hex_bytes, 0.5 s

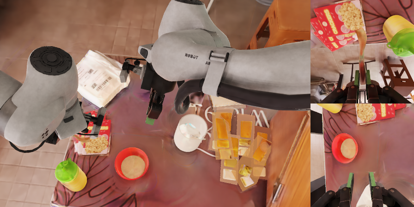R -14 695 354, -25 90 -36, 4 38 92, 28. L -269 689 305, -27 96 4, -15 0 -99, 10. Camera 849, 0 87 50, 100 0 0

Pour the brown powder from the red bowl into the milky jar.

8FE7B0A6581790F615ACD53B7C383180790B80EFFF
